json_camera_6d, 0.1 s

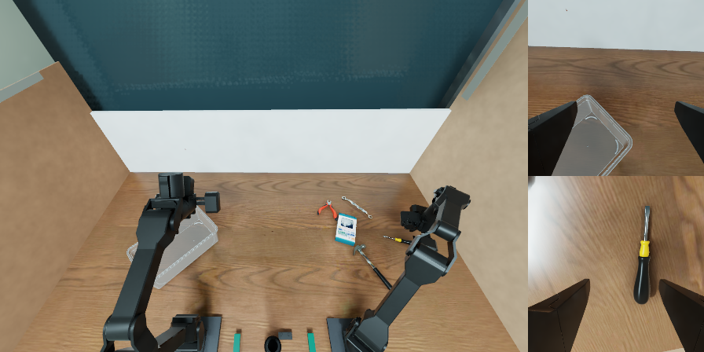R 578 237 820, 0 70 71, 35 -67 66, 61. L -226 73 703, 1 -13 99, 100 -3 -1, 86. Camera 871, -2 -69 -72
{"right": {"position": [0.578, 0.237, 0.820], "rotation": [-0.936, -0.251, 0.247, 0.353, -0.667, 0.657], "gripper": 0.061}, "left": {"position": [-0.226, 0.073, 0.703], "rotation": [-0.026, -0.992, -0.125, 1.000, -0.026, -0.009], "gripper": 0.086}}

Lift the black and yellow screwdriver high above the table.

{"right": {"position": [0.584, 0.247, 0.831], "rotation": [-0.940, -0.249, 0.233, 0.341, -0.648, 0.681], "gripper": 0.063}, "left": {"position": [-0.226, 0.073, 0.703], "rotation": [-0.026, -0.992, -0.125, 1.000, -0.026, -0.009], "gripper": 0.086}}
